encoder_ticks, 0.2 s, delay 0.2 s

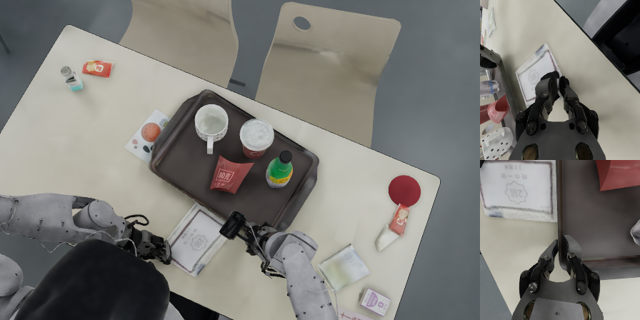R joints -54 -41 32 -100 -51 -37 46, 343 -124 41, 7 50 -86, 99 -12 1, 9. L joints 59 -39 -8 -104 120 -18 10, 194 49 14, 1 -75 -66, -69 48 -55, 0. Camera 217 -160 1530, 19 10 -98, 44 -90 0
1435,1587,2412,911,1469,1624,2566,9,2716,1603,1962,868,3411,1842,2162,0

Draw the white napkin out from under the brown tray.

1435,1587,2412,911,1469,1624,2566,0,2758,1673,1987,827,3438,1886,2161,0
